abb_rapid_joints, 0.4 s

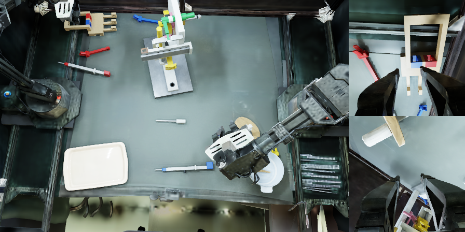R joints 36 19 13 -29 95 -83, -87 -167 104, 71 -15 -69, -38 75 -54, 31. L joints 78 -1 26 0 63 -108, 316 392 100, 0 0 -100, 100 10 0, 31. Camera -303 -5 972, 27 2 -96, 4 -100 -1
T_ROB_R: MoveAbsJ [35.8,18.7,12.8,-29.0,94.9,-83.1], vmax, fine, tool0;
T_ROB_R: g_MoveTo 30.6;
T_ROB_L: MoveAbsJ [78.2,-1.3,26.2,-0.2,63.5,-108.4], vmax, fine, tool0;
T_ROB_L: g_MoveTo 31.0;

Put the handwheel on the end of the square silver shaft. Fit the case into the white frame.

T_ROB_R: MoveAbsJ [38.0,23.0,10.2,-25.1,99.8,-92.2], vmax, fine, tool0;
T_ROB_R: g_MoveTo 30.9;
T_ROB_L: g_MoveTo 30.6;
